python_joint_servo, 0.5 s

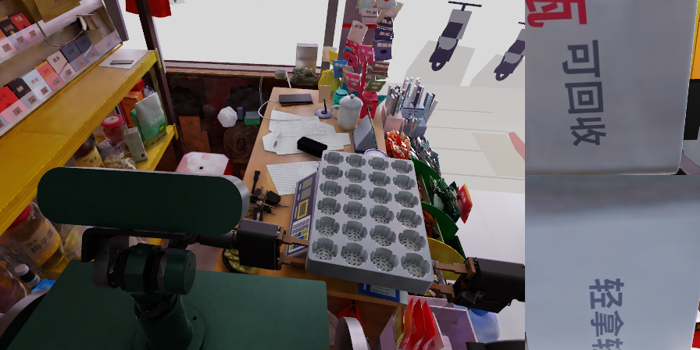R joints 105 -38 84 84 142 -85 0, 321 -439 125, 10 99 0, 0 0 100, 72. L joints 60 129 -74 -82 -55 78 -25, 351 -145 132, -10 -99 0, -2 0 100, 72. Base. Camera -81 -110 772, 73 9 -68, 11 -99 -2
right.servo_j([1.824, -0.670, 1.458, 1.469, 2.476, -1.480, 0.000])
right.gripper.move(0.072)
left.servo_j([1.052, 2.246, -1.297, -1.429, -0.954, 1.360, -0.445])
left.gripper.move(0.072)
base.move(0.000, 0.000, 0.000)

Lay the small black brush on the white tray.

right.servo_j([1.841, -0.597, 1.513, 1.430, 2.540, -1.554, 0.041])
left.servo_j([0.982, 2.218, -1.307, -1.530, -0.933, 1.424, -0.588])
left.gripper.move(0.035)
